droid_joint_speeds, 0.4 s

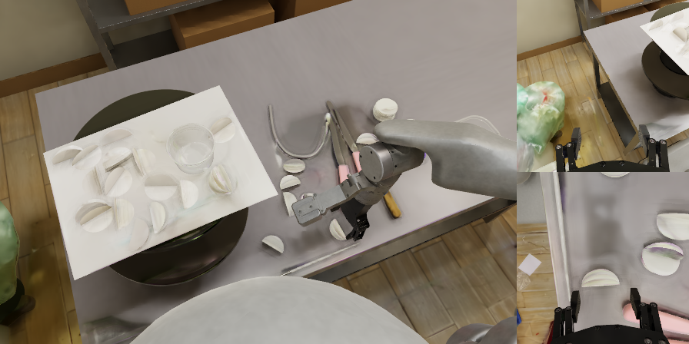R joints 104 75 -129 -118 19 34 54, 303 -280 40, 1 12 -99, 100 2 1, 61. L joints 71 46 -107 -121 -57 58 -63, 258 434 372, 76 -30 -58, -36 -93 1, 71. Camera 94 3 833, 43 -18 -89, -38 -92 0

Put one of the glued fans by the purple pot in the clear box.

[-0.14, -0.09, -0.02, 0.07, 0.06, -0.03, -0.17, 0.19, 0.00, 0.00, 0.00, 0.00, 0.00, 0.00, 0.00, 0.00]
